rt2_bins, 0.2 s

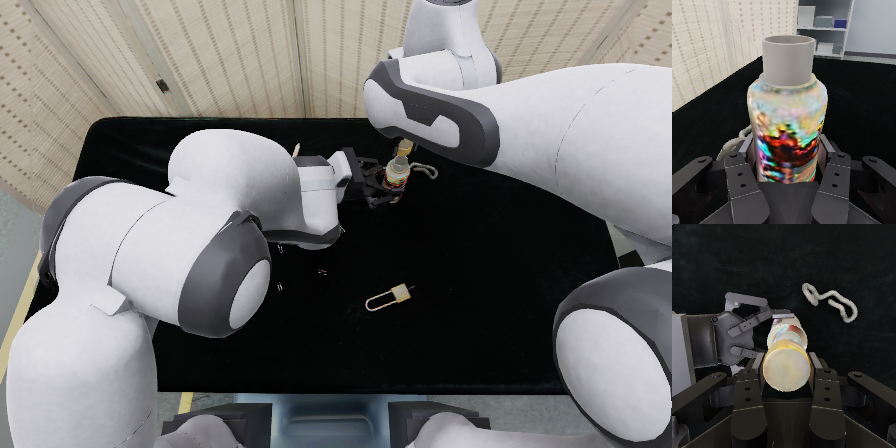R 590 -169 216, 0 0 -100, 28 -96 0, 36. L 587 -165 72, 26 -90 -35, -96 -28 0, 52. Camera 135 -25 852, 40 0 -92, -1 -100 -1

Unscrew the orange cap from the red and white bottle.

0 128 128 128 128 128 128 255 128 128 128 128 128 128 0
